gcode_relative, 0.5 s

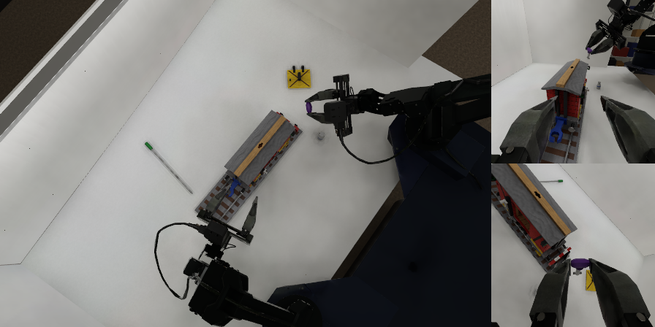R 274 -159 182, 74 31 -60, 63 -65 44, 26. L 284 130 145, 16 -98 -8, -99 -17 4, 69. Camera 177 251 1280, 13 -17 -98, -80 -60 0

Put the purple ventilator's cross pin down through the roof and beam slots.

T1 G91 G1 X14.3 Y51.3 Z25.5 A9.3 B-3.3 C-5.3 S0.0
T2 G91 G1 X0.0 Y0.0 Z0.0 A0.0 B0.0 C0.0 S69.0
